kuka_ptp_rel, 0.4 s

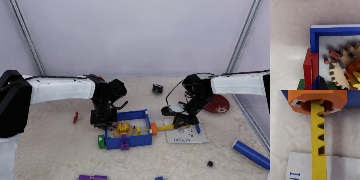R joints 24 111 75 -44 -28 -71, 315 -164 63, -7 49 -87, 99 13 0, 13. L joints -45 116 89 -58 -6 -52, 301 132 67, 13 2 -99, 13 -99 0, 8. Camera -169 10 665, 77 0 -64, 0 -100 0

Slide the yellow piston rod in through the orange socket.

R: PTP_REL {A1 1.79, A2 0.38, A3 0.66, A4 0.55, A5 0.84, A6 2.31}
R: GRIP(8.7)
L: GRIP(4.3)
